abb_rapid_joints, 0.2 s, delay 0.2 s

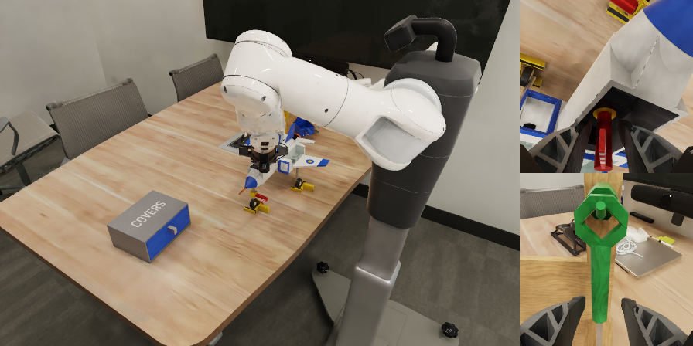R joints 43 24 -65 -118 80 0 -51, 406 -529 190, 75 -54 -38, -58 -81 0, 34. L joints 151 60 -126 -114 71 -12 -6, 404 2 147, 30 -48 -82, 85 53 0, 24. Camera -65 823 744, 42 -71 -56, -86 -51 0
T_ROB_R: MoveAbsJ [42.6,23.9,-64.9,-117.9,80.1,0.2,-50.6], vmax, fine, tool0;
T_ROB_R: g_MoveTo 33.7;
T_ROB_L: MoveAbsJ [151.1,60.1,-126.0,-113.6,71.1,-11.5,-6.5], vmax, fine, tool0;
T_ROB_L: g_MoveTo 23.6;

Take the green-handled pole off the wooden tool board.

T_ROB_R: MoveAbsJ [45.1,21.7,-67.7,-115.3,81.3,-1.0,-49.9], vmax, fine, tool0;
T_ROB_R: g_MoveTo 32.5;
T_ROB_L: g_MoveTo 23.9;
